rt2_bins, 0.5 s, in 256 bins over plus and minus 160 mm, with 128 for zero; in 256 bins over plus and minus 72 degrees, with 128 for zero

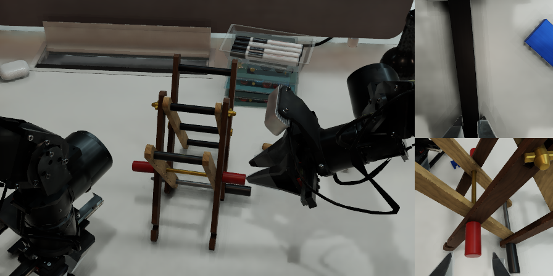R 440 -80 120, 5 87 -49, 99 -10 -7, 31. L 319 179 17, 4 10 -99, 89 -46 -1, 11. Camera -28 -56 625, 72 7 -69, 10 -100 0

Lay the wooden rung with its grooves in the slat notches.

0 128 128 128 128 128 128 163 128 128 128 128 128 128 255
